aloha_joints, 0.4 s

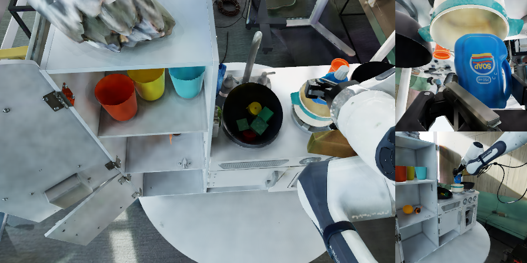R joints -41 5 33 -113 -28 168 24, 740 -99 170, 75 -17 -64, 20 98 -3, 64. Camera 364 201 682, 45 1 -89, 1 -100 0
[-0.717, 0.094, 0.576, -1.964, -0.491, 2.928, 0.426, 0.73]

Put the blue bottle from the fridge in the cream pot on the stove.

[-0.697, 0.238, 0.548, -1.882, -0.542, 2.945, 0.422, 0.27]
